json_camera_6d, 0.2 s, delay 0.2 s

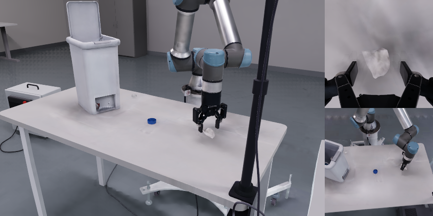R 188 85 1143, 0 92 38, 92 -15 37, 74. Camera 536, 0 -93 -38
{"arm": {"position": [0.188, 0.085, 1.143], "rotation": [-0.399, -0.352, 0.847, 0.917, -0.153, 0.368], "gripper": 0.074}}

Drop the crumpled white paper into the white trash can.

{"arm": {"position": [0.188, 0.092, 1.146], "rotation": [-0.396, -0.353, 0.847, 0.918, -0.153, 0.366], "gripper": 0.074}}
